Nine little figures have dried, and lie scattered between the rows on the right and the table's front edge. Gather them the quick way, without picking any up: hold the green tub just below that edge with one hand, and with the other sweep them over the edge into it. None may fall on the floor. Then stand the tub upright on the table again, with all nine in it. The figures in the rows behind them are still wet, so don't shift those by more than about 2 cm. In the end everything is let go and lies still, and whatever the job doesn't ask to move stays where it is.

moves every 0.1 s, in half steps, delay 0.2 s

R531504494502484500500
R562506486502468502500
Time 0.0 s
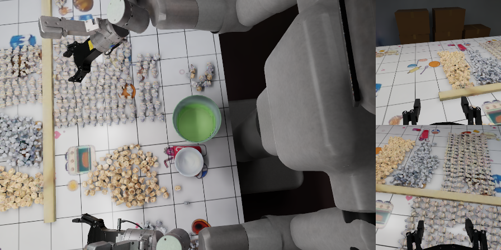C579 R420679331423559476471501596070e542669370 L433679219403523500500500600070e575678224

R598516489508454503493
R621524486510444501493
R631528489512440502491
R631528489512440502494
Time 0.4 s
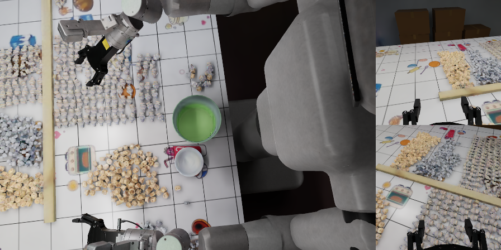C579 R434679326431557455446500584066e549664385 L433679219403523500500500600070e575678224

R633530487510440499492
R633528487510440499494
R633526487510440501492e518418565
R631526485510438501495
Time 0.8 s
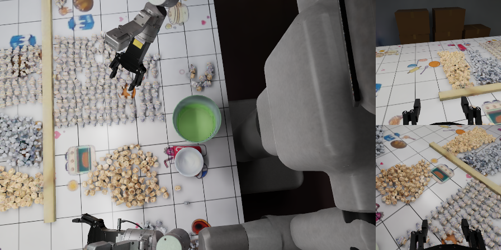C579 R458682322451558434418495556058e558652404 L433679219403523500500500600070e575678224

R633526486510438501493
R627522485508440501495
R630520481508440501492
R626516480508438503494
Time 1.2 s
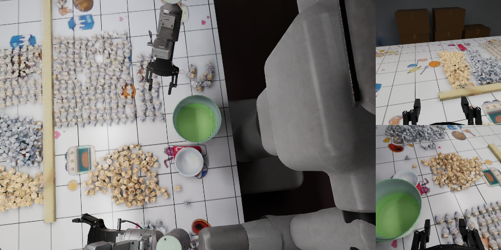C579 R488686317488561422401490508048e560637415 L433679219403523500500500600070e575678224

R622512480506440503493
R614510479503442504495
R587506481504456503495
R559502484502470502500e476500497
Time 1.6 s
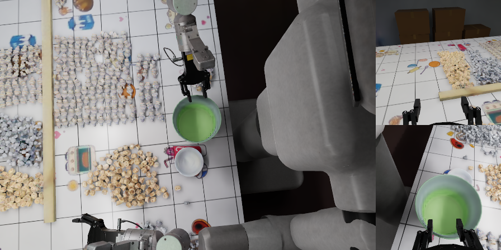C579 R515691314522565428408490463039e557634416 L433679219403523500500500600070e575678224

R526498489500486502500e482492502
hold
hold
hold
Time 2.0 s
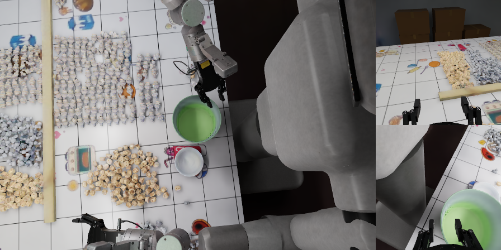C579 R526691311534567433416490447036e554635415 L433679219403523500500500600070e575678224

hold
R507526491500500500492
R513552482500500500492
R517556478498500498489
R515550478498500498492e496522487
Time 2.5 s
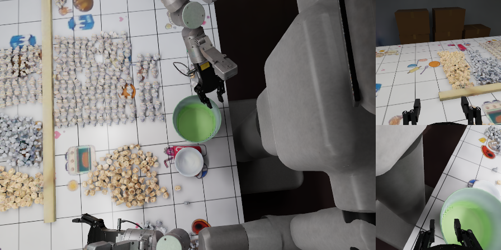C579 R526695310533567434416489447031e554637415 L433679219403523500500500600070e575678224

R510530487498500498474e493508493
R501508496500500500478
R496500497500500500490
R500502500
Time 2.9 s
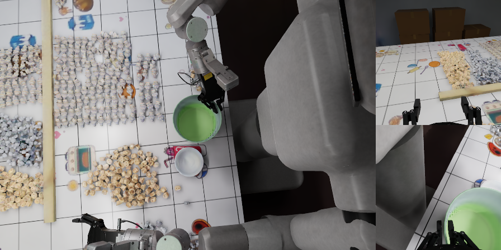C579 R529703307534566433416489447007e553641412 L433679219403523500500500600070e575678224

hold
hold
hold
hold
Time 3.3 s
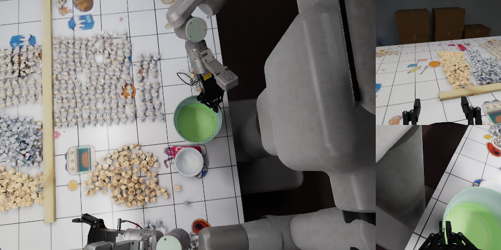C579 R528702307534566433416489447003e553641412 L433679219403523500500500600070e575678224

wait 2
R502472502
R502442502
R515446520 L514508530506508489494
R531466538 L526516560513516478494
R567488572e517356555 L540518592519524466487
R589498593e498298548 L550522610522528459490
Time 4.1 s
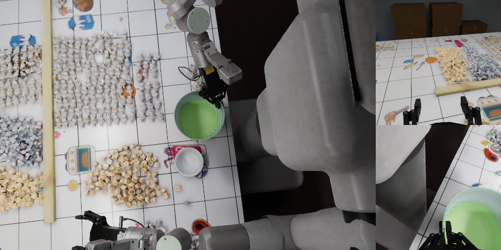C579 R530694309534566433416489447003e553631416 L435681223405529505504497600067e575678224

R604506613506498497498 L551516618524530459485
R604504615506498497498 L549516618524530459490
R606502615507496495498 L549516618524530459485
R604500613507498495498e455380458 L549518619526530457489
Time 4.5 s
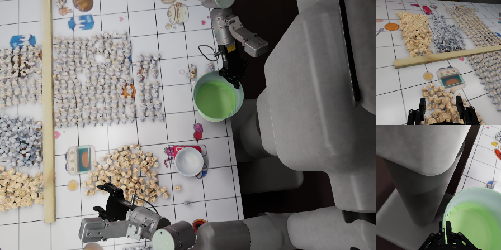C579 R546693326531565431415486448003e552598422 L446688246422555530520476595051e571678224

R599500608504500497498e469418464 L557534617521534450484e431452394
R601500604505500495498 L569542632524540443489e416442404
R575526577505504495498 L578546642527542437485e405440429
R554552552503508494498 L580548642527542435490e397442456
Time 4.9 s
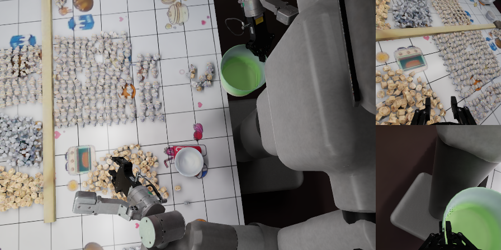C579 R566694348532566433416487447003e545577417 L454690268444564553528454584033e562673215

R528590514499516496498 L576546637525542437485e393444484
R515618490499520494498 L562542623522538444489e396446508
R505628474497522496498 L548536611515526460490
R502630472497524496498 L546532609515518466494
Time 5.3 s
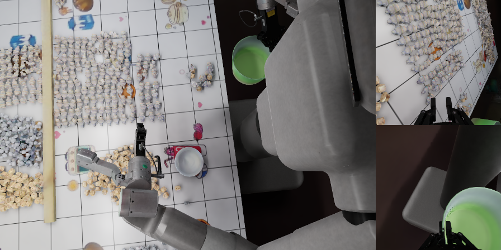C579 R575708358530567433412492453003e549587420 L470697296490563577524427564015e545664209

R501628474499522496498 L553528620514510470500e464496556
R501626474499522496498 L551530616509502475500e479502554
R497596477498518498498 L553530618506492485496
R495568479498512500498 L553530618504484488500
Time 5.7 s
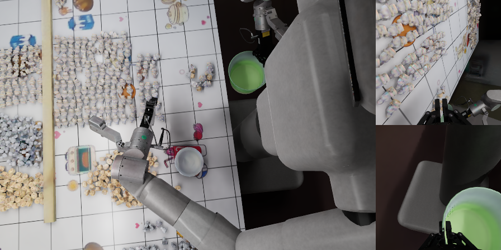C579 R577735355522567429406496467003e559614423 L480703320513554583511416553004e535662219

R492534485498506500498 L560528621501480490500
R491508489 L559526621501478492500e533530557
R491498493 L552532596503486494500e522518547
R493498495 L539540568501494496500
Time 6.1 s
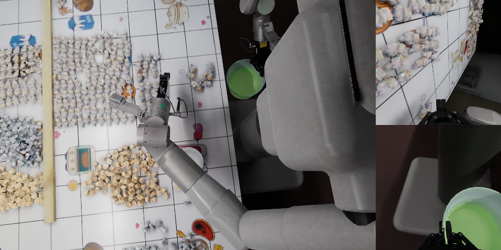C579 R578747353518567428404497473003e565627420 L489710344504552585497415552000e539668230

R493496495 L523546539
R493496495 L521544527
R495498495 L511530512
R496498497 L505512505
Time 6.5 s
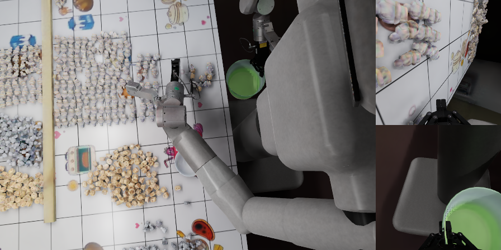C579 R577747353518567428404497473003e565627420 L495717356501551586493414551000e542670238

L500500502
hold
hold
hold
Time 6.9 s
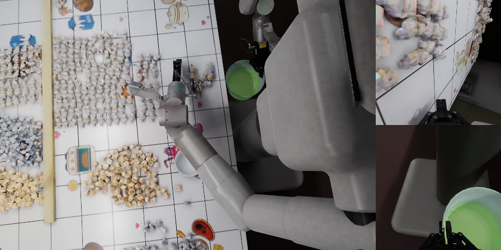C579 R577747352518566427404497473003e564627420 L496720357502552586492415551000e542670239

R472490500500496486498 L506514499
R444478499502492470498 L512528500
R422476498501490476498 L538524505500504498500
R430480499501490480498 L559510514500508498500
R460492499501496490498 L568502519500508500500
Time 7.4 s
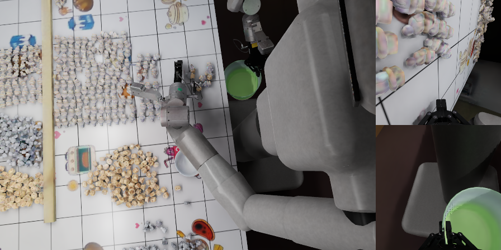C579 R571744352530563428405512470003e562627420 L498723358502551586493415551000e543671239

R478500497 L566502517500508500500
L569502515500510500500e511506491
L567502515498508500500e509504493
L565504513498510500500
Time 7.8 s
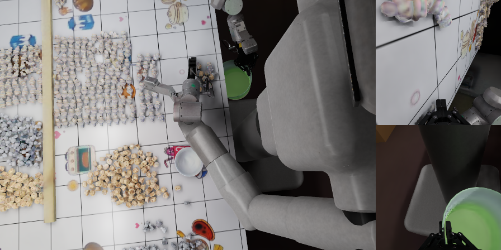C579 R564742352536561430407518468003e559628419 L511723361507551586496414551000e547673239

L563502510500512498500
L560502506500512500500
L560502504500512500500
L558502504500514500500
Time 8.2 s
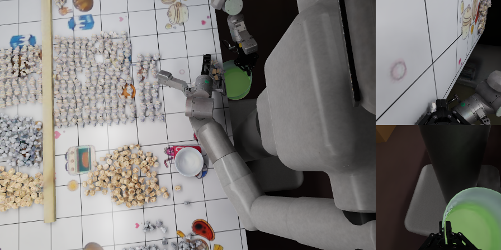C579 R564742352536561430407518468003e559628419 L523723364513551585499414552000e549674239

L554502505500516500500
L550502505500516500500
L550502505498516500500
L538494503498512500500
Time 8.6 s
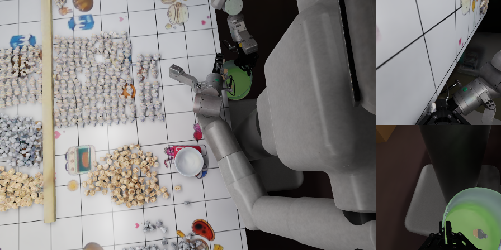C579 R564742352536561430407518468003e559628419 L533723365520551584504414552000e550674238

L526484503500508500500
L506462501502502500500
L492446497500498500500
L456462480502490500500e488494472
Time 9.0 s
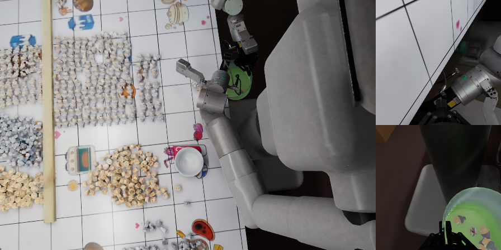C579 R564742352536561430407518468003e559628419 L541721366527552581508415552000e550674239

L430486464502484500500e485492462
L401506442498480502500
L387502437500476500500
L381502436500474500500
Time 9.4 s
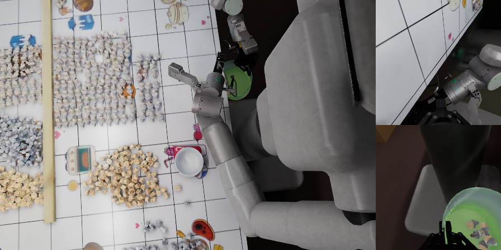C579 R564742352536561430407518468003e559628419 L532715361521551583504415552000e548673234

L385504438500476500500
L412502452500482500500
L436504463498488502500
L470500482500494500500
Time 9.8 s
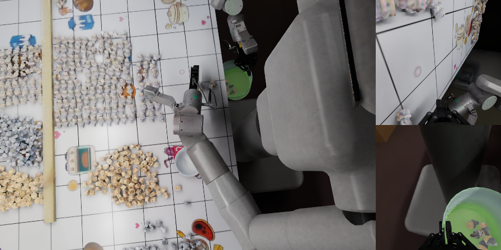C579 R564742352536561430407518468003e559628419 L509716349507551586495414552000e546671226

L489500492
hold
hold
hold
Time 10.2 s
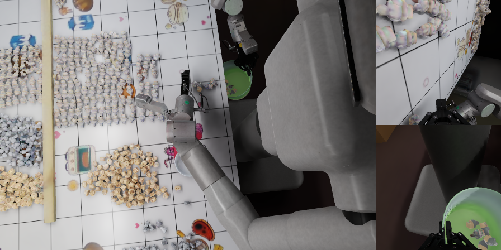C579 R564742352536561430407518468003e559628419 L503716345503551586493415552000e545670224

R504500472 L488506486
R508500443 L475512473500496500500
R509498435 L479534477
R507498444 L495550491
R504500470 L530536502498504500500
R501498490 L554514507498508500500
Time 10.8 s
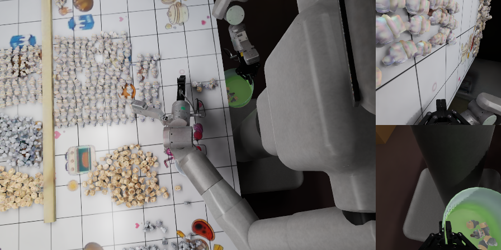C579 R566742343536561430407518468003e559630418 L500720342501551586493414551000e545670223

L565502511500508500500
L567502509500508500500
L570502507500510498500
L568500507500510498500
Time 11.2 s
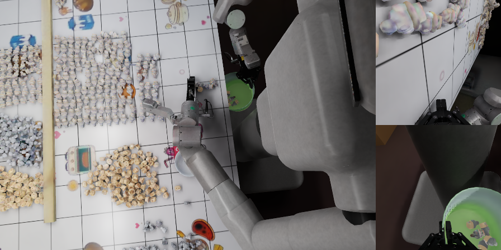C579 R566742340536561430407518468003e559631418 L510723343505552586495415552000e549671223

L566500507500510500500e531512498
L563500508500510500500e528512500
L561500508500512500500
L559500508500514500500
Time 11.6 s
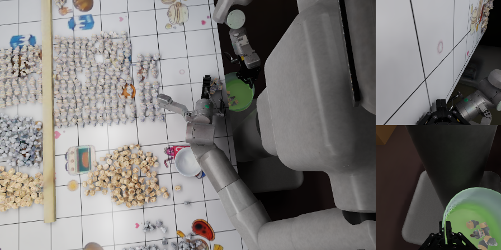C579 R566742340536561430407518468003e559631418 L522724345511552585498415552000e553673221

L556500505500514500500
L552502505500514500500
L550502505500514500500
L550500507500516500500
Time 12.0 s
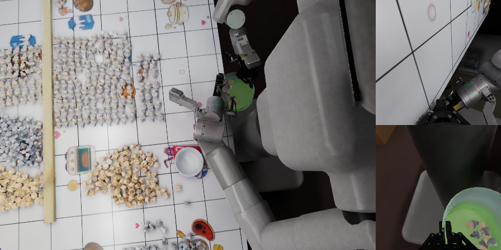C579 R566742340536561430407518468003e559631418 L535723346519551584503414552000e555674222

L537484507500512500500
L522474505500506500500
L500458500
L485450494500496502500
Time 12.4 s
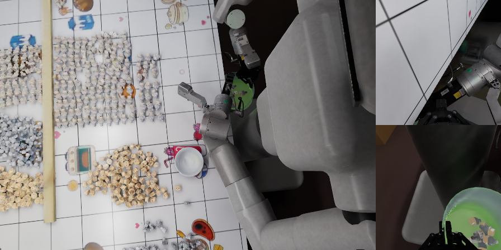C579 R566742340536561430407518468003e559631418 L543722347527552581507415552000e555674222

L444468480502488502500e508498487
L417490469502484500500e504498484
L389506457498478500500
L379504452500476502500
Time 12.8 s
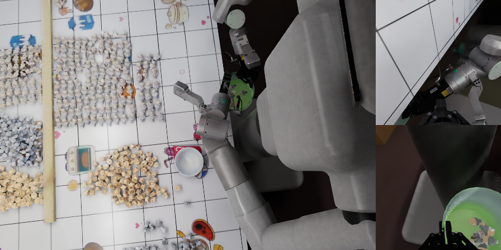C579 R566742340536561430407518468003e559631418 L537715345523551583505414551000e555673220

L376504449500474502500
L380504450498476500500
L406502463498482500500
L433502473500486502500e496498501
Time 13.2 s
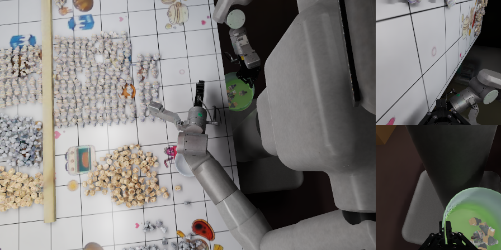C579 R566742340536561430407518468003e559631418 L513716335509551585496414552000e553672216

L469500488500494502500e503502504
L492500497
hold
hold
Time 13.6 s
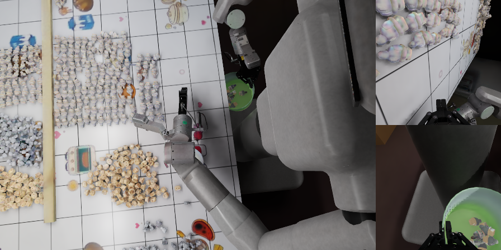C579 R566742340536561430407518468003e559631418 L502716331502552586493415552000e552671216

hold
R529510508498500512498 L479484475501502508514
R556520516497500524498 L460470452502506516514
R580514521497498520498 L434452423501508524535
R574506520498498518498 L424440407500512530526
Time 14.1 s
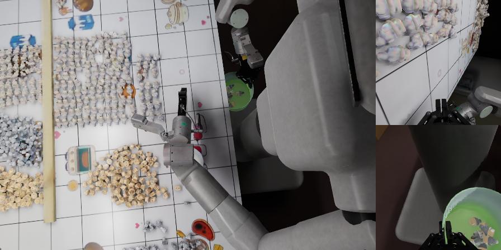C579 R565743340532563429406512468003e560631418 L501715329502551586495414551002e552670215

R544462520499494510498 L417438400500512532538
R521422521499490504498 L418438402500510530526
R499390524499486508498 L435454425499506524525
R498372528499484506498 L453468445500504518513e475454462
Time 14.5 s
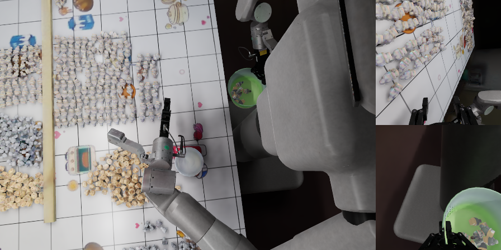C579 R578740344526565429407497464003e562623421 L486703310499550587519415549050e546662203

R498366530499482506498 L479484475501502508507e477462473
R498366532501482508498 L490500487
R488380529501484508498
R480394526501486506498
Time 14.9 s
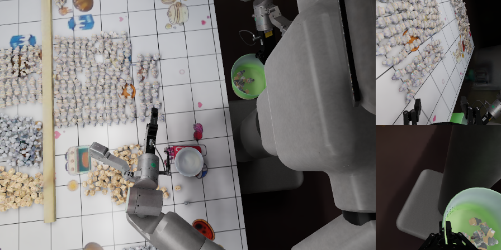C579 R576714349529566430412491454003e553598423 L478697301496550587529418548069e542655197

R435436516501490504498 Le487482490
R398472505501494504498 Le485478488
R368494494501498508498
R362500494501500506498
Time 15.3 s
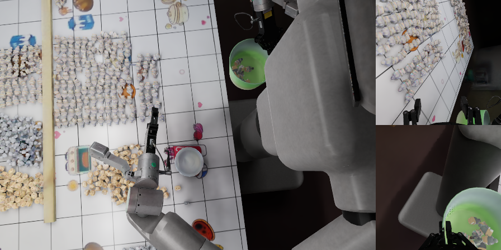C579 R568696352533566433416489447003e546578418 L478697301496549587529417548069e541653196

R360502489499500506498
R362502488497500506498
R396508490497500506498 Le487480492
R427514490 Le487480490
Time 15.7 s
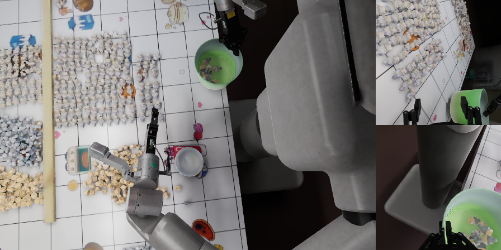C579 R540696351532568434417487446003e547582419 L478697301496550587529418549069e541652195

R463526493
R483532494
R499526496
R499516496
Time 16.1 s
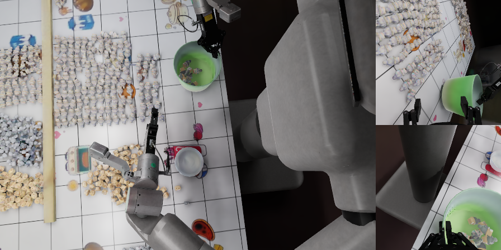C579 R528699350531568434417485446003e550595422 L478697301496550587529418549069e540650194

R498508498
Le492488497
Le492490497
hold
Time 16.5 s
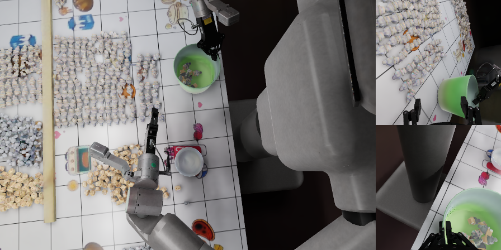C579 R527702349531568433417485446003e552600423 L478697301496550587529417548069e539649194

hold
hold
R500500500500502500523
R500500500500500500523
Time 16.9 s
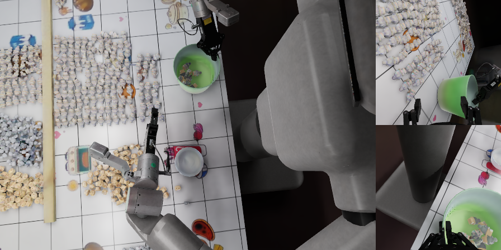C579 R527702349530568433417485447003e552600423 L478697301496550587529418549069e539648194

R504500501500500500517
hold
hold
hold
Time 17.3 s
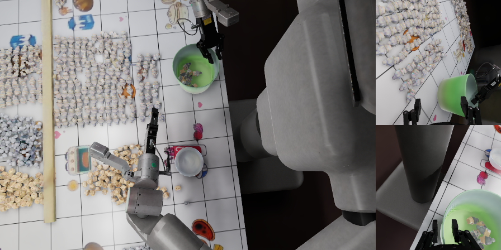C579 R527702349530568433416484447024e552599423 L478697301496550587529418549069e539648194

hold
R497476510
R492452517
R480438542502498500513
R468432558504498501513
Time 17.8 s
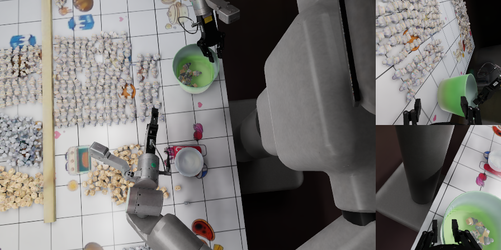C579 R527699350530567432416484448024e550595422 L478697301496550587529418549069e539648194

R453448577506500503531
R448462584504500503525
R457476567502502500524e508498501
R470484546502502500513e515510506
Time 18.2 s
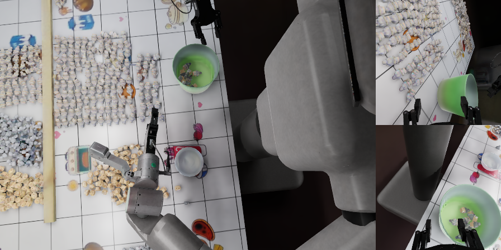C579 R521686361531567432417484446051e546581419 L478697301496550587529418549069e539648194

R480490517499502504507
R487496504
R496498499
hold
